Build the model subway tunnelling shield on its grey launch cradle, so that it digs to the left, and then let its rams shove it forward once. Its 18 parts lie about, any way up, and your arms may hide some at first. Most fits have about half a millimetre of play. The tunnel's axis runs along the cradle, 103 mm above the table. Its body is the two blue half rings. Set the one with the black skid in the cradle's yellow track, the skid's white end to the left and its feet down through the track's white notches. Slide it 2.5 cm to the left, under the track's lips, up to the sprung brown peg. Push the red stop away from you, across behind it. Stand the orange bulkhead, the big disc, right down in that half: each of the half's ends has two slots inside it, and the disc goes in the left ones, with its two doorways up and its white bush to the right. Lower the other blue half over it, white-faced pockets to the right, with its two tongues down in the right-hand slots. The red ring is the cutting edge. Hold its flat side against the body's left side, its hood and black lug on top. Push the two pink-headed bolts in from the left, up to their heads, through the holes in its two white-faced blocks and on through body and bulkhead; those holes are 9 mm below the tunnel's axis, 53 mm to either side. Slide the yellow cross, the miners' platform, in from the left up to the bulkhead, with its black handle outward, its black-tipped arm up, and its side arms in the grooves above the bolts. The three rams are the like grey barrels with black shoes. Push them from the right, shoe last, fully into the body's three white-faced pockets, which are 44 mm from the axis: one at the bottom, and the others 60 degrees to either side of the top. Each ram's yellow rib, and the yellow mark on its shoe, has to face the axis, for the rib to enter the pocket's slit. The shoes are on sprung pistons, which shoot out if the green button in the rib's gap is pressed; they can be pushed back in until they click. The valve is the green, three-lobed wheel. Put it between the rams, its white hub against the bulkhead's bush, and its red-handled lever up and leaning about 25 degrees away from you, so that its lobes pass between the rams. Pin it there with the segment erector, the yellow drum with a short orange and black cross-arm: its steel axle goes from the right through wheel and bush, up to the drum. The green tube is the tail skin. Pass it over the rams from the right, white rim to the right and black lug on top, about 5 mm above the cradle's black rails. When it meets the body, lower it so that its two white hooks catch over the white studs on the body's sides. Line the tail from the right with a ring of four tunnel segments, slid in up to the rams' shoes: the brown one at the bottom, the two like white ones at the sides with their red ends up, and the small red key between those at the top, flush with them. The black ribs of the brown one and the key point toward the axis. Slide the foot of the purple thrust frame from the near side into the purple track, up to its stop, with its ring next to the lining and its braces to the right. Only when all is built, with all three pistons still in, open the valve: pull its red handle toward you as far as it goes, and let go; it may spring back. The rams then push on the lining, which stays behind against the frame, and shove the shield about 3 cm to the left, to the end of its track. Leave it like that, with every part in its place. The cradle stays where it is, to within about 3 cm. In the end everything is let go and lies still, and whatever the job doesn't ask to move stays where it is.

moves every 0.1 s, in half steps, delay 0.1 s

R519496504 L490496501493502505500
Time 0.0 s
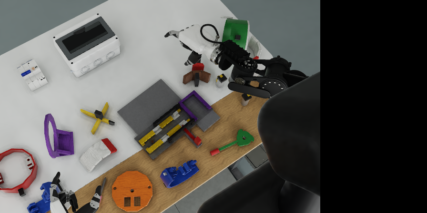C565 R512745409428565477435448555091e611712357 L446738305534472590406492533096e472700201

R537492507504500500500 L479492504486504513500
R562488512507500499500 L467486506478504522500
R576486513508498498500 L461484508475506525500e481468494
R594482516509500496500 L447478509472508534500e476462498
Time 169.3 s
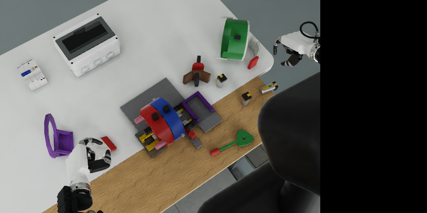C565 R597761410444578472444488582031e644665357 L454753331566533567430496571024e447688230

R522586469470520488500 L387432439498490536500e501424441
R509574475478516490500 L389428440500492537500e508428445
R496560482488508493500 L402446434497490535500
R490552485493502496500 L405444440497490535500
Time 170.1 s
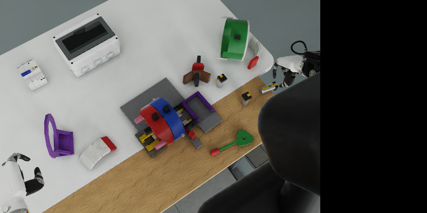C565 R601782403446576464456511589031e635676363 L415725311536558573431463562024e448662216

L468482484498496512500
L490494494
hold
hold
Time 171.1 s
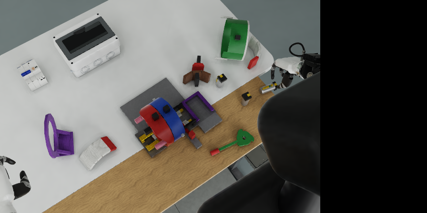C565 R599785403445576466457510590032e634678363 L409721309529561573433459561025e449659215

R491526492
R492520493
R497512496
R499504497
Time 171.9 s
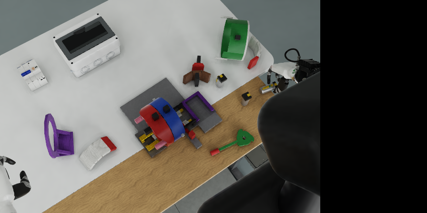C565 R598790402445576465457510590026e631683364 L409721309530561573433459561025e449659215

R500500500500500500482
R500500500500500500482
R500500500500500500482
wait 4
R500480500
R500460500
R489438508
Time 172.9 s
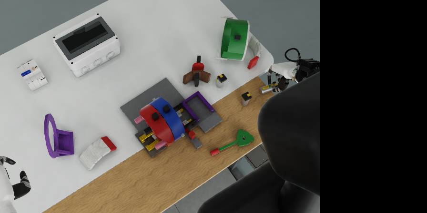C565 R597788401445576465457510590021e632681364 L409721309530561573433459561025e449659215

R477428512501500503490
R437430518502500508490
R411438519504500509490
R383454501501494510490
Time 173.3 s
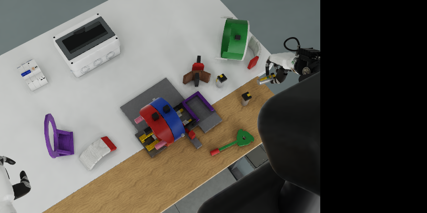C565 R590775403443575466457509590021e633673364 L409721309530561573433459561025e449659215

R375466482500492509490
R371478460496488507490
R374486447496484507490
R376488444495482504490
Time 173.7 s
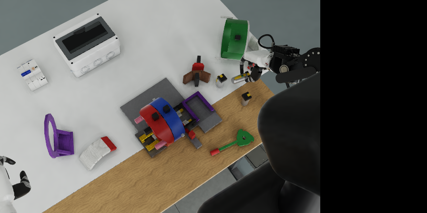C565 R566769399441571462452507587021e624674367 L409721309530561573433459561025e449659215

R376488447494484503490
R380500449496486500490
R389516449497486496490
R409534446500488496490
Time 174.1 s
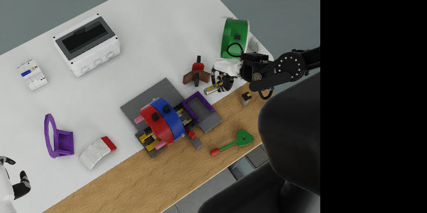C565 R543769389445570454444510582021e609677370 L409721309529561573433459561025e449659215

R425546449503490495490e400522490
R441546451502490497490e410516484
R443532459504490497490
R453520465
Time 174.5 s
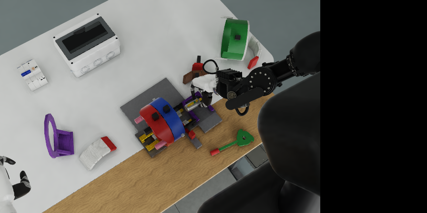C565 R529777380450572452439511579021e592681368 L409721309529561573433459561025e449659215

R461514467
R477506480e467496489
R491502492e482490495
R498496503
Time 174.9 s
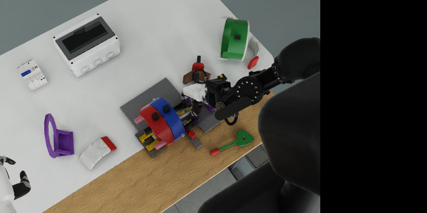C565 R523779374451572451438511578021e584683366 L409721309529561573433459561025e449659215

R498498503
hold
hold
hold
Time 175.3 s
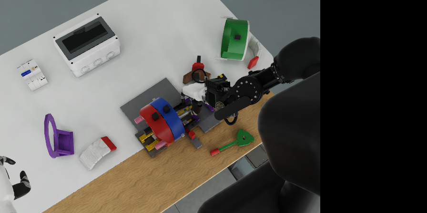C565 R523779375451572451438511578021e583683365 L409721309529561573433459561025e449659215

hold
R491500495502498501490
R482498487
R478498483501498498490
R475498484e460488485
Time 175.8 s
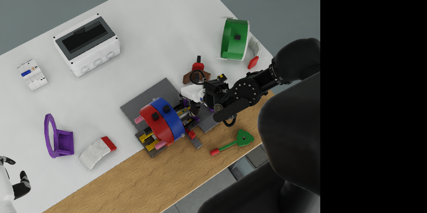C565 R521779373451573451437510577021e581683365 L409721309529561573433459561025e449659215

R480500487e462484486
R483498493
R490498494
R491498492
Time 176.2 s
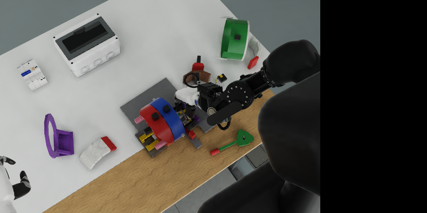C565 R517779371452573451437510577021e576681362 L409721309529561573433459561025e449659215

R491500492
R487500490e477490487
R488498489e479488488
R487496490
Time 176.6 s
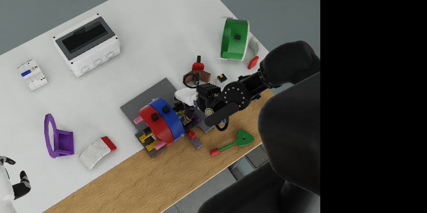C565 R517779371452573452438511578021e574680361 L409721309529561573433459561025e449659215

R491498491
R493498492
R494498494
R494500494
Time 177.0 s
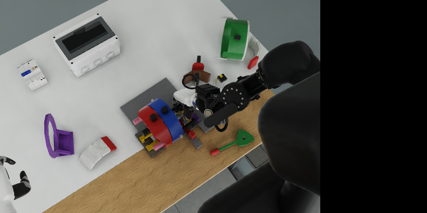C565 R516779370452573452438510577021e573680361 L409721309529561573433459561025e449659215

R496500495
R496500495
R497500496
hold
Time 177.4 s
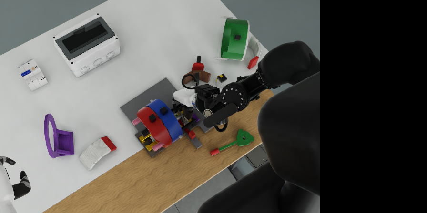C565 R516779370452573451437510577021e573680361 L409721309529561573433459561025e449659215

hold
hold
hold
hold
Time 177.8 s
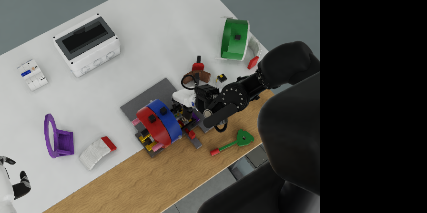C565 R515779369452573451437510577021e573680361 L409721309529561573433459561025e449659215

hold
R506500506
R513500510
R517500514
R518500517
R512500511e498490499
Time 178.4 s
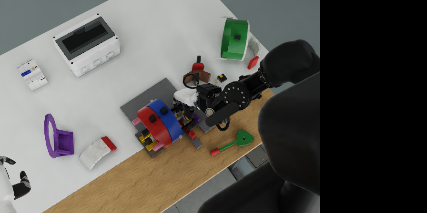C565 R517779370452572451437510577021e574679361 L409721309529561573433459561025e449659215

R508502507e495492497
R502498505
R502498505
R502498505
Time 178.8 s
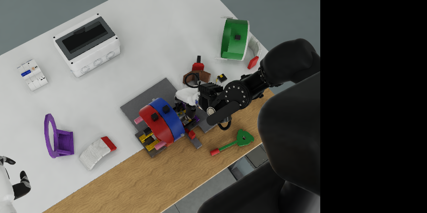C565 R518779371452572451437510577021e574678361 L409721309529561573433459561025e449659215

R502500505
R502500505
hold
hold
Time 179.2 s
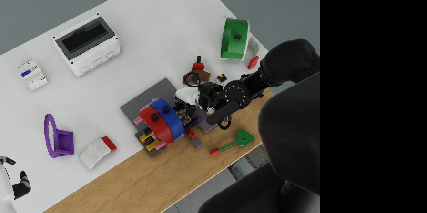C565 R518779371452573451437510577021e573678361 L409721309529561573433459561025e449659215

hold
R497500498
R494500494
R491500492
R489498491
R489498491502498501490
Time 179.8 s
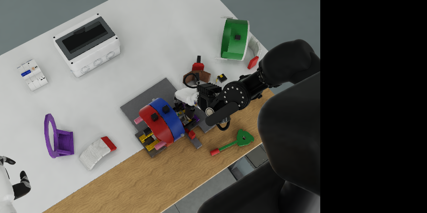C565 R517779371452573451437510577021e573678361 L409721309529561573433459561025e449659215

R485498489
R485498489e484494491
R488498489e488494493
R489498491
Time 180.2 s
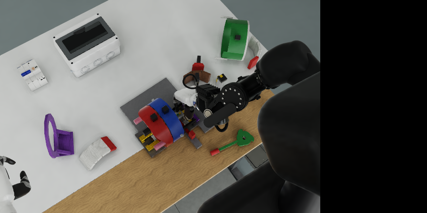C565 R517779371452574452438510578021e571678360 L409721309529561573433459561025e449659215

R492498493
R494498494
R494498494
R494498494
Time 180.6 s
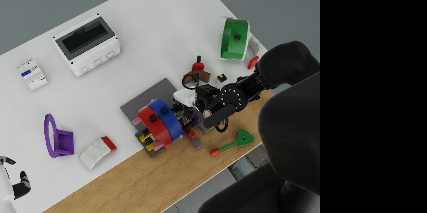C565 R516779370452574452437510577021e570678360 L409721309529561573433459561025e449659215

R496500495
R496500495
R497500496
hold
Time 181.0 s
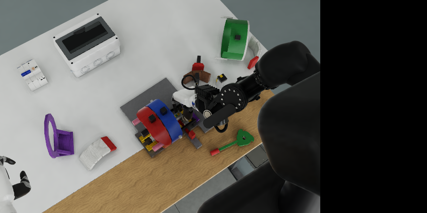C565 R516779370452573452437509577021e570678359 L409721309529561573433459561025e449659215

hold
hold
R503500504
R503500504
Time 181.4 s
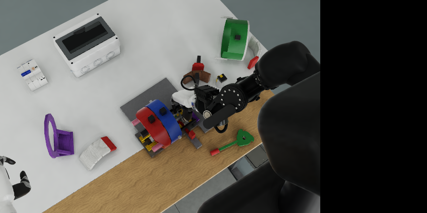C565 R515779369452573451436509576021e570678359 L409721309529561573433459561025e449659215

R503500504
R503500504
hold
hold
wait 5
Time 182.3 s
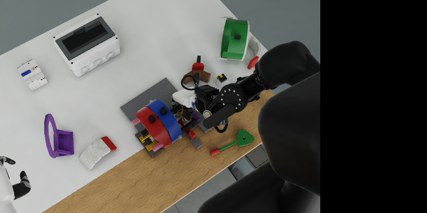C565 R515779369452573451436510577021e570678360 L409721309529561573433459561025e449659215

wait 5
R505500503
R511500509
R516502509
R516502509
R515502506
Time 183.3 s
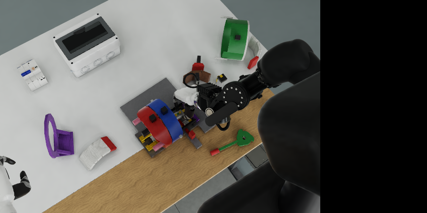C565 R517778371452573452437509577021e572677360 L409721309529561573433459561025e449659215

R517502507
R517502507
R517502510
R517502507
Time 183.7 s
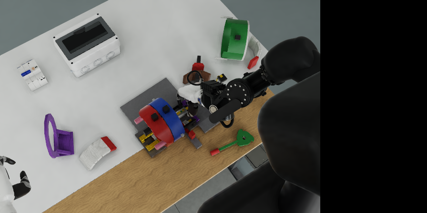C565 R520778373452573452437509577021e574677362 L409721309529561573433459561025e449659215

R517504507
R511504504
R507504499
R503502495
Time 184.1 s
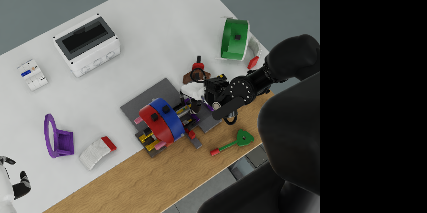C565 R522778375452573452437509577021e576676363 L409721309529561573433459561025e449659215

R503502495
R502502497
R502502497
R502502497
hold
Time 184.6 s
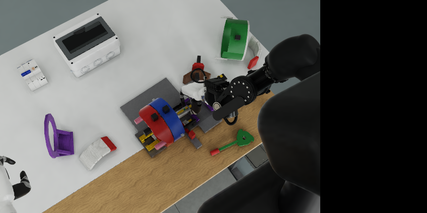C565 R522779375452573452437509577021e575676363 L409721309529561573433459561025e449659215

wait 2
R492500493501500498490
R483500486502498497490
R476498482
R473496483502498497490
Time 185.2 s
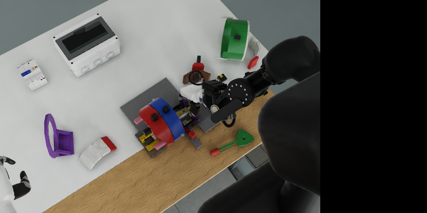C565 R521779373454574452436510576021e574677362 L409721309529561573433459561026e449659215

R480496487
R483496490
R488498493
R488498493
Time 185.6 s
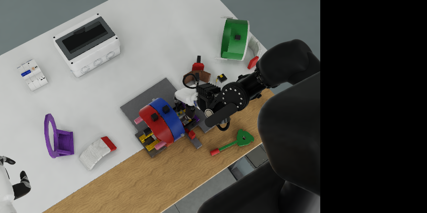C565 R518779371455576452436510576021e570677360 L409721309529561573433459561026e449659215

R489498491
R485498489
R487498490
R487496490e491494492
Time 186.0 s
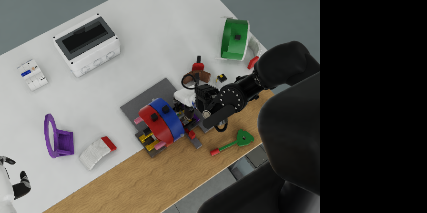C565 R517779371456576453437510577021e569677359 L409721309529561573433459561026e449659215

R489496491e490494494
R490496494
R491498495
R493498496
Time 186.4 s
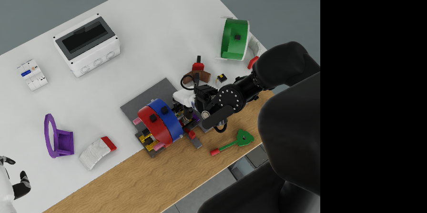C565 R516779370455576453436510576021e568676358 L409721309529561573433459561026e449659215

R493498496
R495498497
R497498498
hold
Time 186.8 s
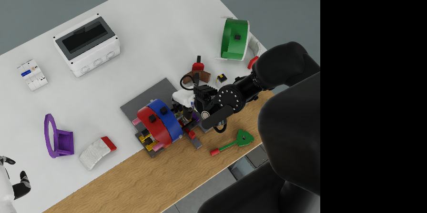C565 R516779370455576452436510576021e568676358 L409721309529561573433459561026e449659215

hold
hold
hold
hold
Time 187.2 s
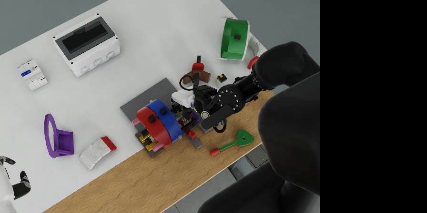C565 R515778369455575452436510576021e568676358 L409721309529561573433459561026e449659215

R508500507
R513500510
R518502513
R517502514
R513502510
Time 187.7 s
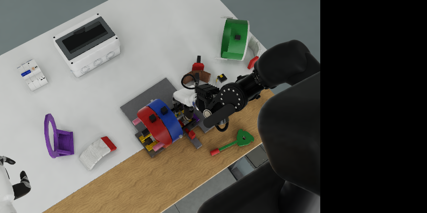C565 R517778370455575452435510576021e569676359 L409721309529561573433459561026e449659215

R509502505
R505502503
R505502503
R505502503
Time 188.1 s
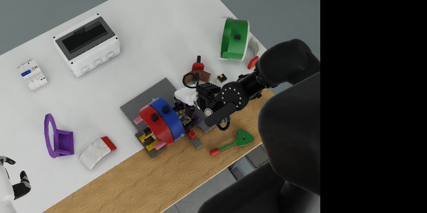C565 R518778371455575452436510576021e570676359 L409721309529561573433459561026e449659215

R505502503
hold
hold
hold
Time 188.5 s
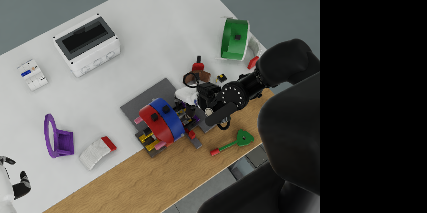C565 R518778372455575452436510576021e570676359 L409721309529561573433459561026e449659215

hold
R499502502
R499504502
R494504499
R491502492
R489500491
R489500491
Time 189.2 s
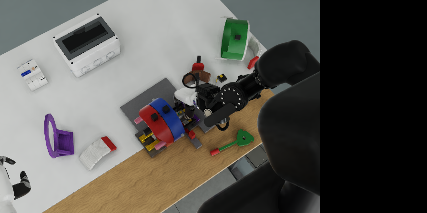C565 R517779371455576452436510576021e569677359 L409721309529561573433459561026e449659215

R489500491
R486500488
R488500489
R488498489
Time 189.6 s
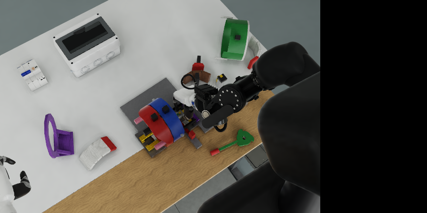C565 R517779371456576453437510577021e568677358 L409721309529561573433459561026e449659215

R489498491
R491498492
R492498493
R492498493
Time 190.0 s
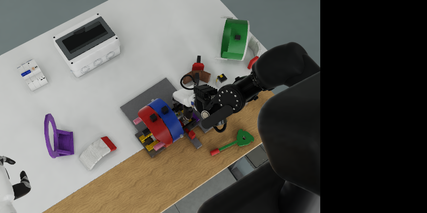C565 R516779371455576453436510576021e568677358 L409721309529561573433459561026e449659215

R492500493
R494500494
R496498495
hold
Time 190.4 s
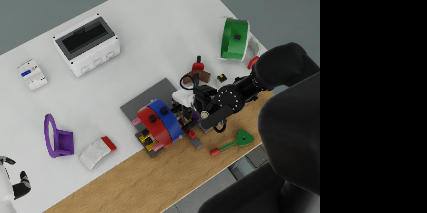C565 R516779370455576452436510576021e568677358 L409721309529561573433459561026e449659215

hold
hold
R503500504
R503500504
